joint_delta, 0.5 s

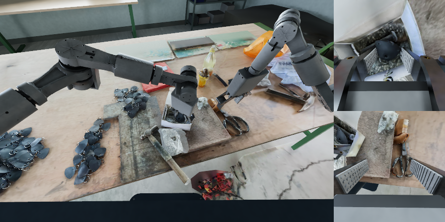R joints -45 64 78 -114 61 122 37, 482 -265 154, 16 7 -98, 38 -93 0, 81. L joints -12 105 2 -63 -88 71 -60, 484 -71 59, 24 -2 -97, -56 -82 -12, 52. Torso joints 51. Base. Head 0 50. Camera 61 0 621, 64 0 -77, -1 -100 0

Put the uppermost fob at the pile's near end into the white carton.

L500501512501497490498496 B500500500 E500500
